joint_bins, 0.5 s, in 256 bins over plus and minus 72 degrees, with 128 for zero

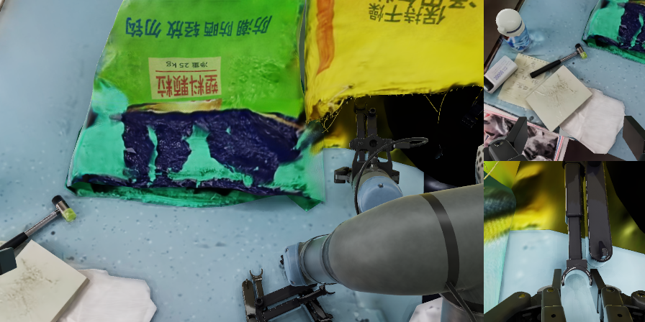R joints -95 -120 -130 19 78 7, 572 -449 42, 60 -26 -75, -33 -94 7, 28. L joints -46 -53 -111 -84 69 41, 378 267 435, 50 0 -86, -2 -100 -1, 87. Camera -9 -7 1196, 50 -14 -85, -27 -96 0

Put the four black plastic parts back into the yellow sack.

123 116 153 117 131 123 0 128 128 128 128 128 128 254
